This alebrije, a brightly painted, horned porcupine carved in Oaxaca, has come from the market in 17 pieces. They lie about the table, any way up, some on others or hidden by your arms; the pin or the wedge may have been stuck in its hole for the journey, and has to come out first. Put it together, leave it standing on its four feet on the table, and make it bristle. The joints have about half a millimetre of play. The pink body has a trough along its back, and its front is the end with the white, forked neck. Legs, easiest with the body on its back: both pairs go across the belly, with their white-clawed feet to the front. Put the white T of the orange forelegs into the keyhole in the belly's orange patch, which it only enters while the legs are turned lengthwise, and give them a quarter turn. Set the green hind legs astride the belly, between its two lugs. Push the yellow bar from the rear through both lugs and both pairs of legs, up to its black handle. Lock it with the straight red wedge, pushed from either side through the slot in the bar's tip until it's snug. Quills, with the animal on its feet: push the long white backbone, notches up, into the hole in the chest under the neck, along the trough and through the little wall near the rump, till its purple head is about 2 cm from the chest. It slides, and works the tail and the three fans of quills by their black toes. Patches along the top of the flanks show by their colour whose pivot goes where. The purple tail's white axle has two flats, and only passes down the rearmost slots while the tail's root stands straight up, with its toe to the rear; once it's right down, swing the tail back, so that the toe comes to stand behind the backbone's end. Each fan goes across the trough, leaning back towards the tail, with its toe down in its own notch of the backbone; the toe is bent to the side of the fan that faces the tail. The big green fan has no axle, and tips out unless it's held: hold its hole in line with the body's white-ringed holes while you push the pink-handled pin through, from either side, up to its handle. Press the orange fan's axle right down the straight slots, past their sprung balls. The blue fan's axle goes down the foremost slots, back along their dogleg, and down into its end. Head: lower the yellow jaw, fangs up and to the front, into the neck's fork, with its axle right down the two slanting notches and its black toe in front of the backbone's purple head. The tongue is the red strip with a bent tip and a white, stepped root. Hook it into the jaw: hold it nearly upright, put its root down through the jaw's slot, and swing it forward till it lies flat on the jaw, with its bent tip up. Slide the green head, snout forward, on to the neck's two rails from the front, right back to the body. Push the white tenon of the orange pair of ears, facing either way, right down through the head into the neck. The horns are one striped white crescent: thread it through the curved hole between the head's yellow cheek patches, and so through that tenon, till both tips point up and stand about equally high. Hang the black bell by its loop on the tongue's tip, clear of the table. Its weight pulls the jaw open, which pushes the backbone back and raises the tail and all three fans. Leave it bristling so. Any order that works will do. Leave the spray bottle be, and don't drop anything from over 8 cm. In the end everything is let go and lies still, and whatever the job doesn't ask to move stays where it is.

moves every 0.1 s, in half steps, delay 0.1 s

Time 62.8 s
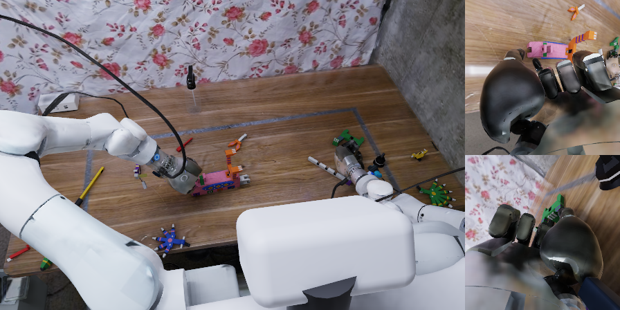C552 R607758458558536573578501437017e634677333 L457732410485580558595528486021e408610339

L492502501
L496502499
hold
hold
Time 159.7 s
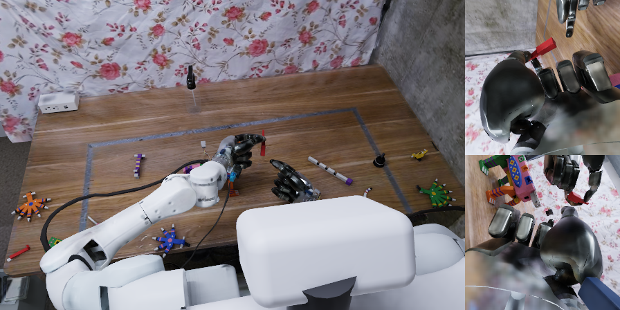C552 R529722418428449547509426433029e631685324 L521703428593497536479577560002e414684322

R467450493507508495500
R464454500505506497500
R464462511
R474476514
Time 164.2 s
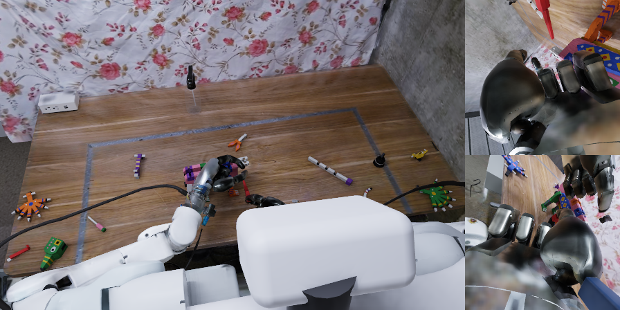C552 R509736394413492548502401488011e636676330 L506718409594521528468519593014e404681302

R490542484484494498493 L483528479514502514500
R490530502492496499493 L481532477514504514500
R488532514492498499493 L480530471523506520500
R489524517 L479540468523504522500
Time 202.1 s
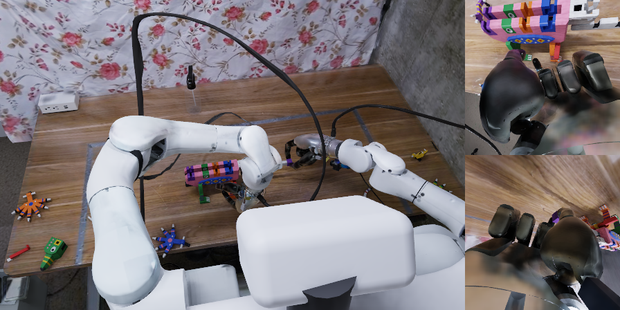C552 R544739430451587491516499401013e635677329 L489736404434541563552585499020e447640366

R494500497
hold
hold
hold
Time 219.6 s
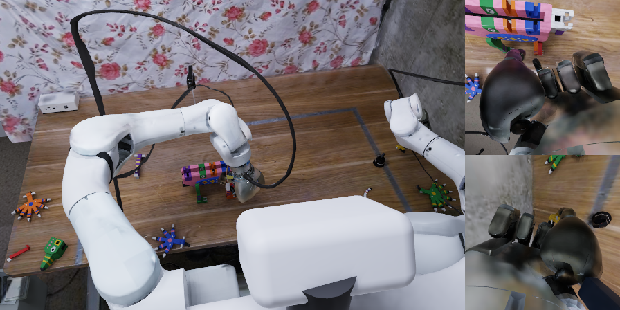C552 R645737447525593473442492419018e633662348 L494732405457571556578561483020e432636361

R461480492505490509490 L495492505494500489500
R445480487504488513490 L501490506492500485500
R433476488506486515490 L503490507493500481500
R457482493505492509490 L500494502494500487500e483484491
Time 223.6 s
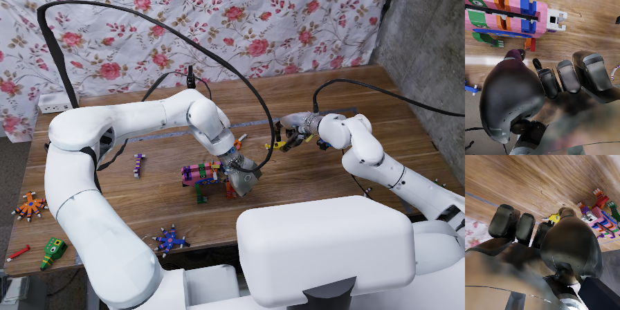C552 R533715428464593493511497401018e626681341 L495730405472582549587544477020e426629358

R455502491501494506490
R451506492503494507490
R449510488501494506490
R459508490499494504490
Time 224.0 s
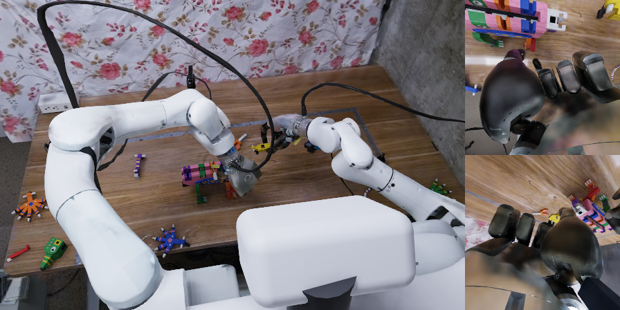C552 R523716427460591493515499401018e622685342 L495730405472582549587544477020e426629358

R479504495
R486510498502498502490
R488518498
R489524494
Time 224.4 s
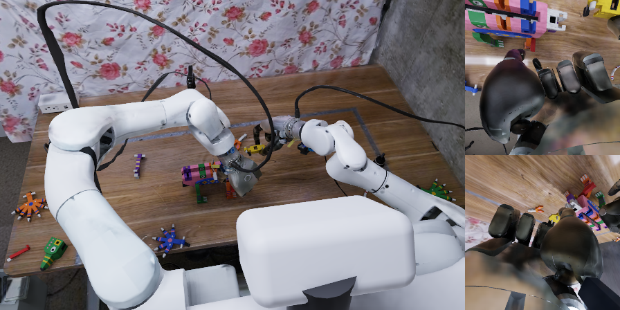C552 R518717426458591493517500401018e620687343 L495730405472582549587544477020e426629358

R491520495
R491516495
R494512497
R496516497
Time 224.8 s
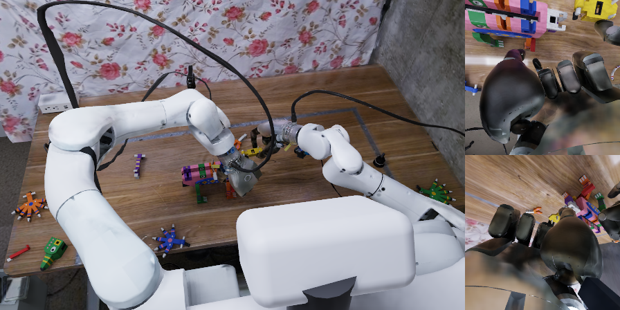C552 R516720426458591493517500402018e619688342 L495730405472582549587544477020e426629358

R500518498
R499516496
R499510496
R498504498
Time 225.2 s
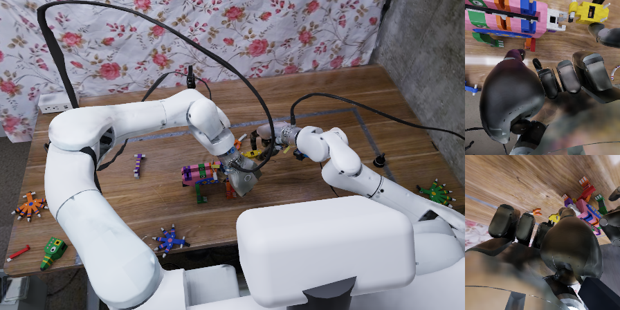C552 R516722426458591493517500402018e619689342 L495730405472582549587544477020e426629358

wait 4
R500508500
R500514500
R500522498502500500490
R500524498
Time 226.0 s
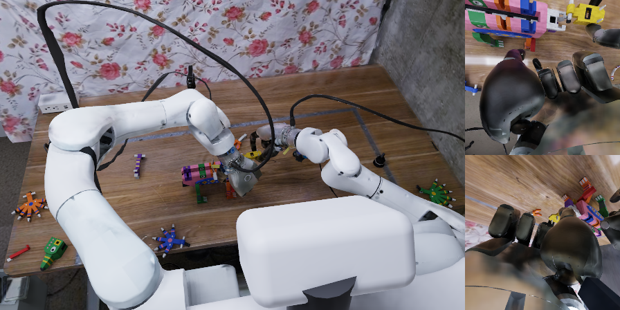C552 R516723426458590493517501402018e619689341 L495730405472582549587544477020e426629358

R501520496
R503522494
R503526492
R504530490498502498490
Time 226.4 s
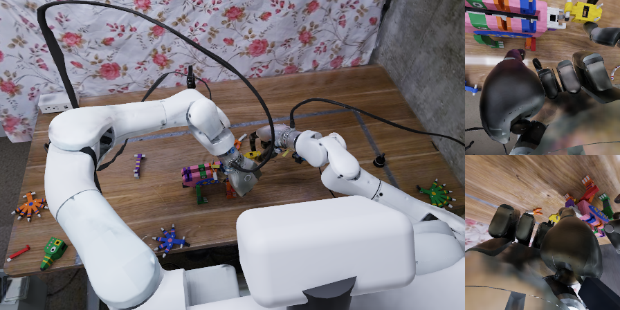C552 R516724427457590496517504402018e619690340 L495730405472582549587544477020e426629358

R504532488
R504538484494500497490
R503542482492500497490
R503540482492500497490
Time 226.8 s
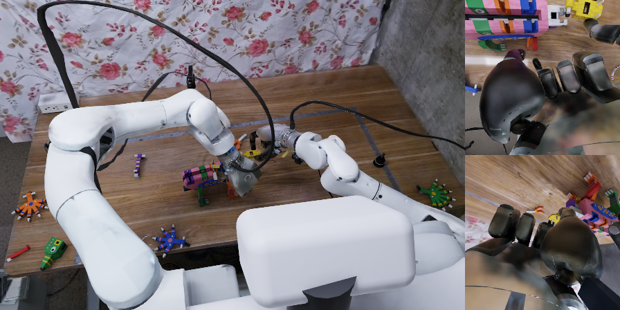C552 R516725428457590499516507401018e619690339 L495730405472582549587544477020e426629358

R503538480492498499490
R501534478490498498490
R503532478490498496490
R501528478490498496490
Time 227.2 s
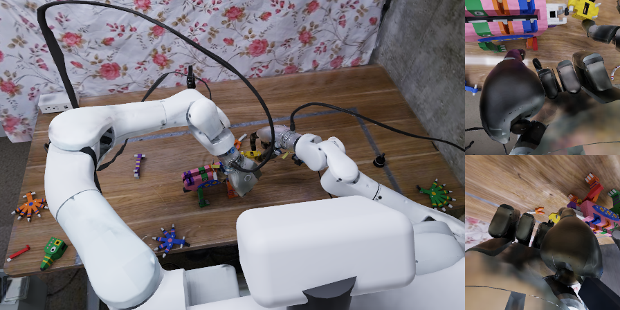C552 R516726428457590499516507401018e619691339 L495730405472582549587544477020e426629358

R501528478492498497490
R501526480492498497490
R501526480492498497490
R501526480492498497490
R501526480492498497490
R500522484494498499490
R500518486
R500512488496500499490
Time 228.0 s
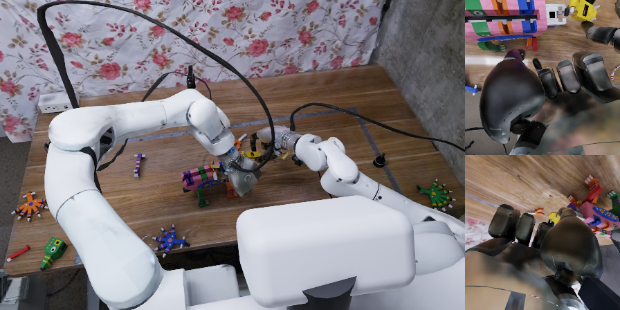C552 R516727428457590499516506401018e619691339 L495730405472582549587544477020e426629358

R499506492
R499502496498500500490
R498496500
R496492499501496496490
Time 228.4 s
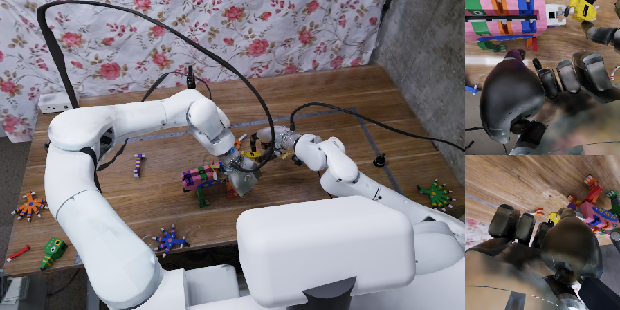C552 R516727428457590498516505401018e618691339 L495730405472582549587544477020e426629358

R494488499500494490490
R495486503501488482490
R497482506501484478490
R499482508500482474490
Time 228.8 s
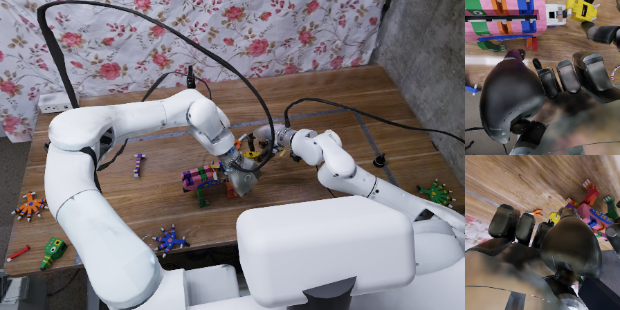C552 R515725427465594495522503403018e617688344 L495730405472582549587544477020e426629358

R500484510500484472490
R498484510501486478490
R495488507502488484490
R497494504501494492490
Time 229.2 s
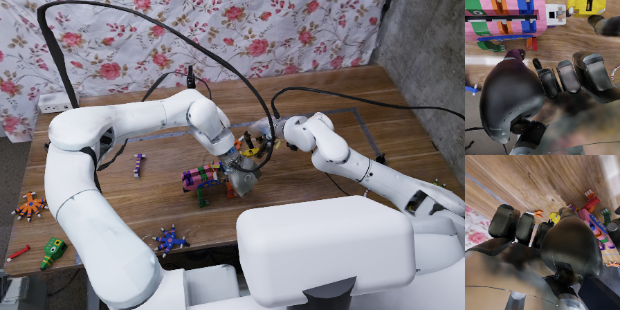C552 R515723428482598492533498405018e615683353 L495730405472582549587544477020e426629358

hold
hold
hold
R502506500501500496490
R502512502503502494490
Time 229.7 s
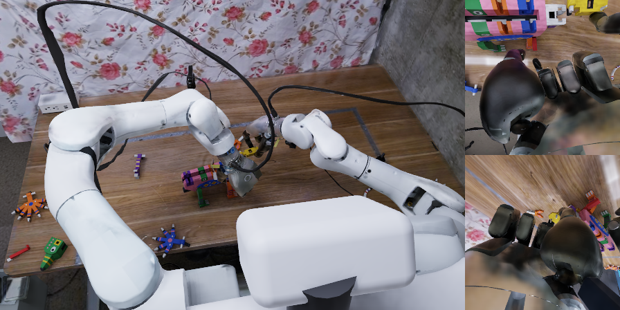C552 R515722429485599492534498406018e614682354 L495730405472582549587544477020e426629358

R500518502
R500522498
R502518500
R502516500
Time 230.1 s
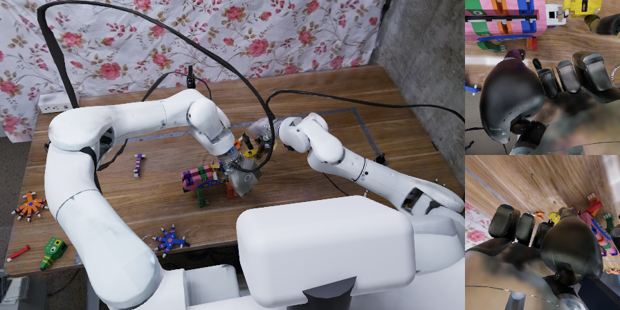C552 R515725429487599494533498406018e613683354 L495730405472582549587544477020e426629358

R500516500
R500518498
R500514498
R500512500
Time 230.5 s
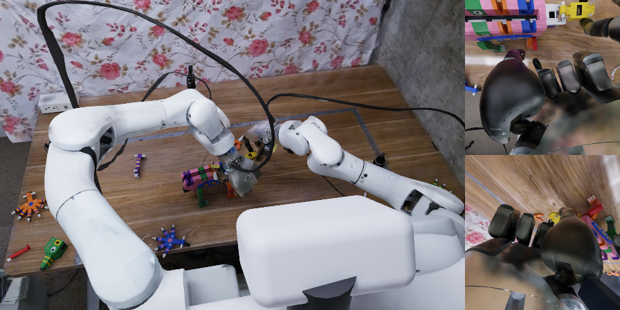C552 R515728429487599494533498406018e613684353 L495730405472582549587544477020e426629358

R500514500
R500510498
R500506498
hold
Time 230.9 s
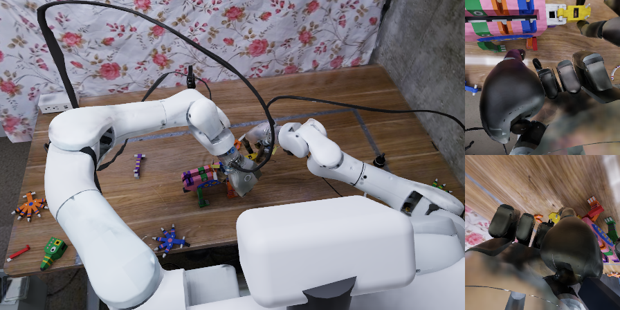C552 R515730429487599494533498406018e613684353 L495730405472582549587544477020e426629358

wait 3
R500504500
R502504502498498500490
R504508503
R506508503
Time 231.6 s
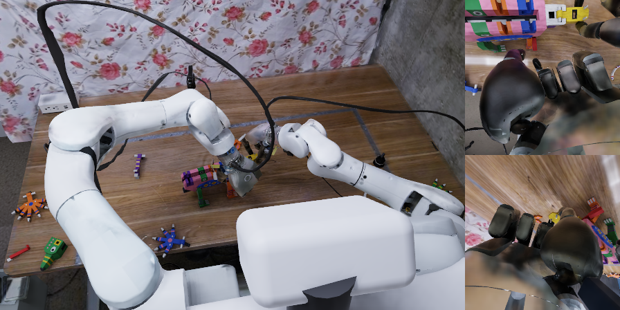C552 R515731429487599493534498406018e613684353 L495730405472582549587544477020e426629358

R506508503
R508512501
R508510501
R508510501
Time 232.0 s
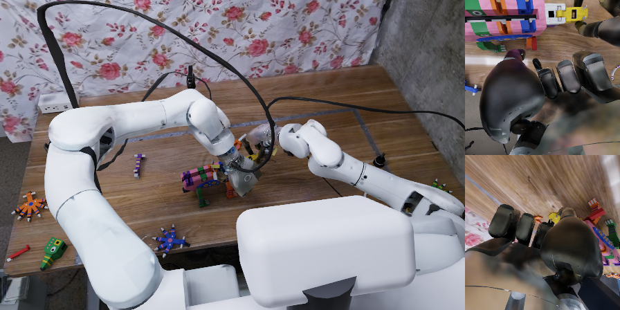C552 R515733430487599493534498406018e613684352 L495730405472582549587544477020e426629358

R504504501
R504502501
R504502501
R504502501
R504502501
R504502501
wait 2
R502504500497500506490
R500506500496500514490
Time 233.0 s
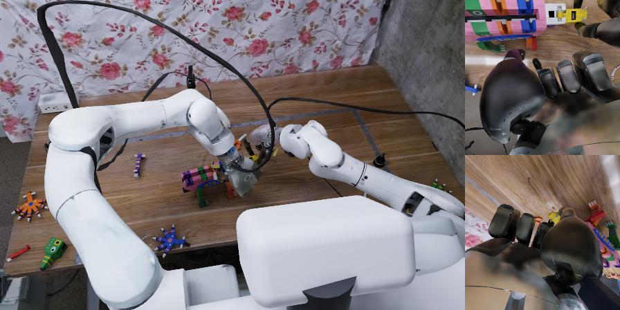C552 R516733430486599492534498406018e614684352 L495730405472582549587544477020e426629358

R500510500492500523490
R500514498489500529490
R502514500487500530490
R500512500487500530490
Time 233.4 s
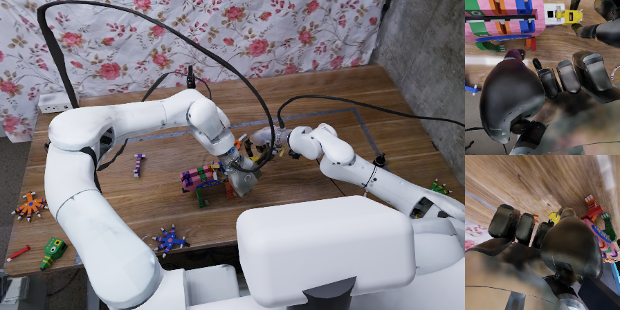C552 R515735429469594486536498407018e618685347 L495730405472582549587544477020e426629358

R500512500487502530490
R500512500489502531490
R498512500489500531490
R498512500489500531490
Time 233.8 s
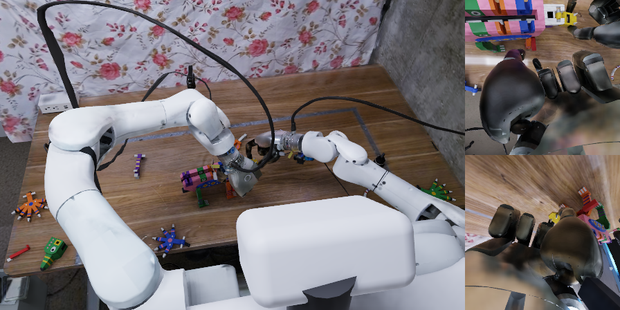C552 R514738429449583478536498407018e620687342 L495730405472582549587544477020e426629358

R496512501487502532490
R496512501487502532490
R494510501489502531490
R494510501489502531490
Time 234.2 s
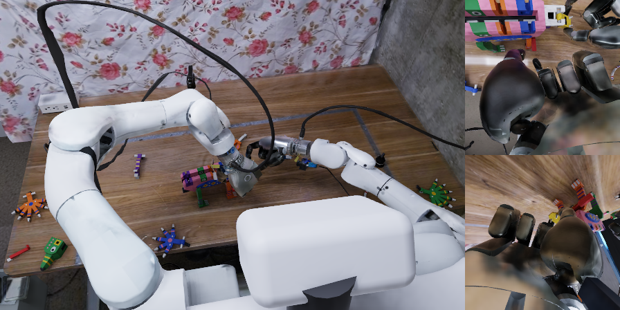C552 R513740428432567472537498407018e618690340 L495730405472582549587544477020e426629358

R494508501490500527490
R496506501493500521490
R497504504496502510490
R497502504
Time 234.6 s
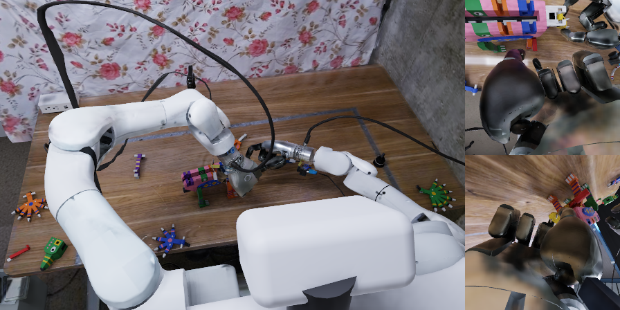C552 R512741428422553468537499407018e614693340 L495730405472582549587544477020e426629358

hold
hold
hold
hold
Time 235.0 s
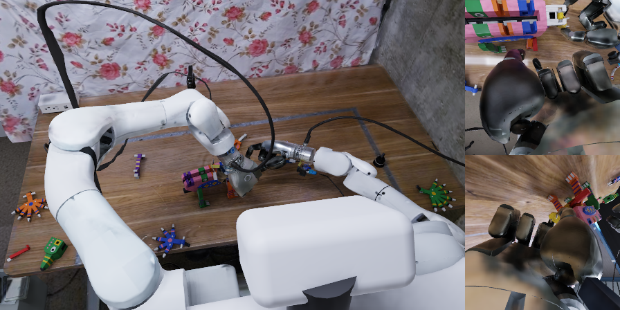C552 R512741428421553469536499407018e614693340 L495730405472582549587544477020e426629358

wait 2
R498500500500500500519
R498500500500500500519
R500500500500500500513
hold
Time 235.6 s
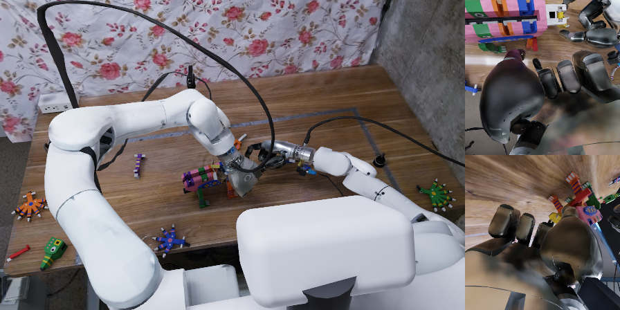C552 R512741428421553469536498407030e614693340 L495730405472582549587544477020e426629358

hold
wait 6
R506496501
R512492504
R533478511
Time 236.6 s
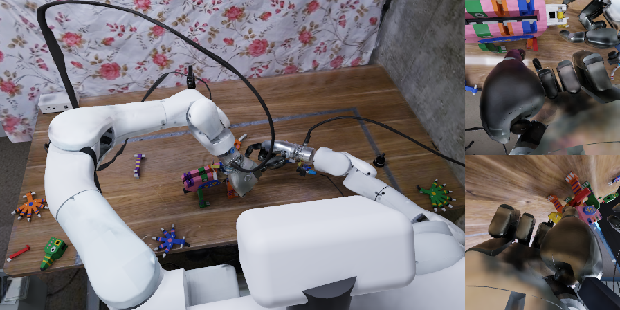C552 R512741428421553469536498407030e615693340 L495730405472582549587544477020e426629358

R550466518
R569456523
R578452522
R564462518
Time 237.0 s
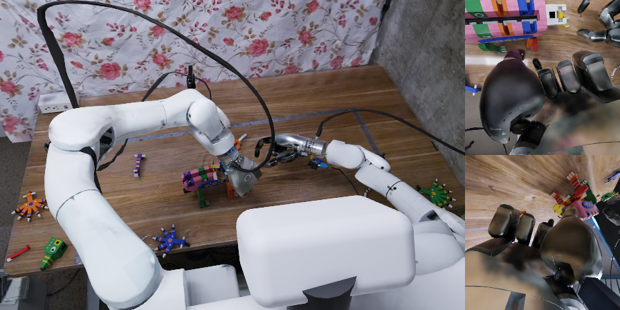C552 R522734431421552468536498407030e619690340 L495730405472582549587544477020e426629358

R545474513
R522490503
R510496504
hold
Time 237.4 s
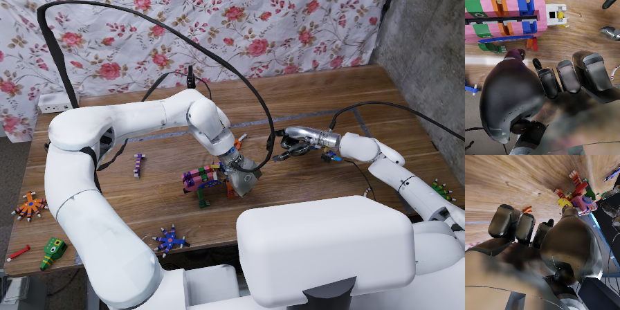C552 R530730433421553469536499407030e622686340 L495730405472582549587544477020e426629358

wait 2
L502500490
L503500478
L507500457
L508500449
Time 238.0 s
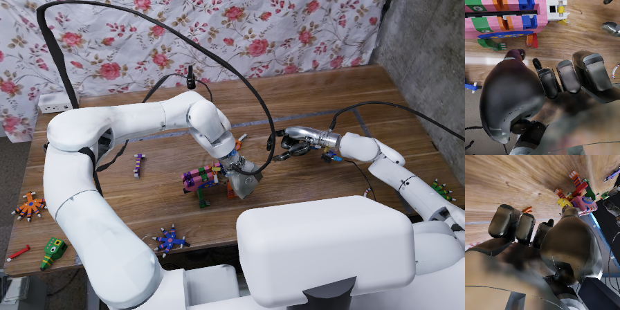C552 R530730433421553469536498407030e622686340 L496730402471582549587544477020e425629357

L506500458
L505500466
L505502468
L505502470
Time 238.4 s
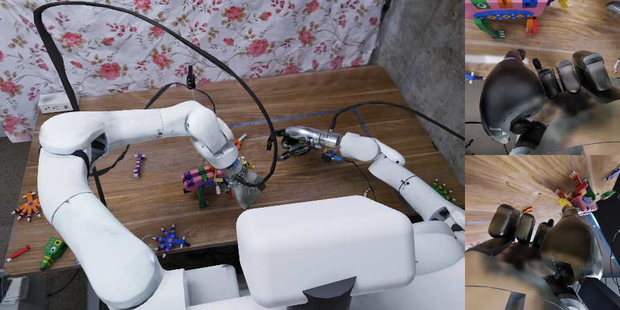C552 R530730433421553469536499407030e623686340 L497730394471582549587544477020e422629356

L502500476
L501500480
L502500486
L502500488
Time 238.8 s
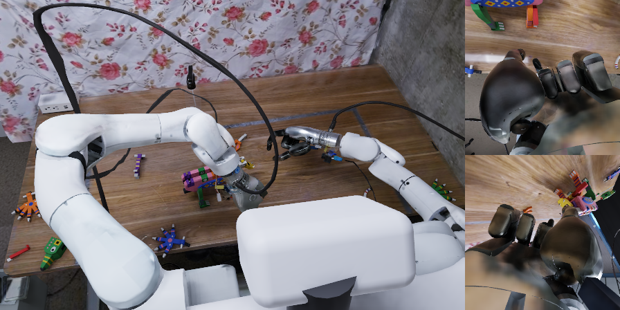C552 R530730433421553469536499407030e623686340 L498730390472582549587544477020e421629355

L502500486
L500502484
L502502486
L501500492
